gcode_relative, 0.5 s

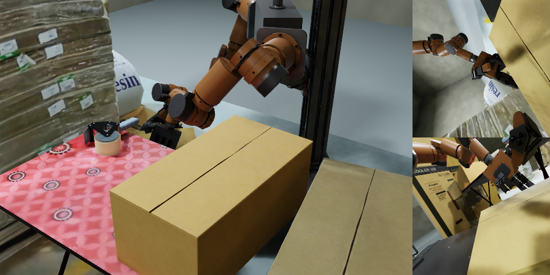R 554 -96 -201, -13 99 -3, -33 -2 94, 150, tips -93 -45 167, -191 -207 94, -165 -230 94, -37 -90 42, -18 -109 36. L 596 90 -164, 21 -96 -17, -25 12 -96, 151, tips -97 46 167, -192 210 94, -166 233 95, -37 91 42, -18 109 35. Base. Camera 345 2082 946, 0 -87 -49, -100 0 0

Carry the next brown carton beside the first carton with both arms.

T1 G91 G1 X7.6 Y0.1 Z101.2 A-0.2 B0.3 C-0.1 S150.0
T2 G91 G1 X8.8 Y0.9 Z101.7 A0.1 B0.1 C-0.1 S151.0
